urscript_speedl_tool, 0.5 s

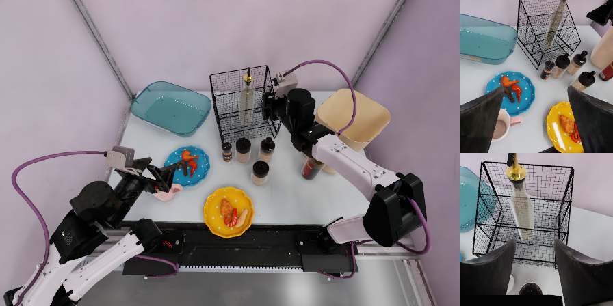R 122 570 547, -32 20 93, 95 -1 32, 51. L -213 539 293, 37 10 92, 92 -19 -34, 86. Camera 849, -2 86 51, 100 3 0

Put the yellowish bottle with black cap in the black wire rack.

speedl(in_tool([-0.014, 0.049, -0.108, -0.29, -0.05, 0.02]), a=5) # right
rq_move(78) # right
speedl(in_tool([0.000, 0.000, 0.000, 0.00, 0.00, 0.00]), a=5) # left
rq_move(0) # left
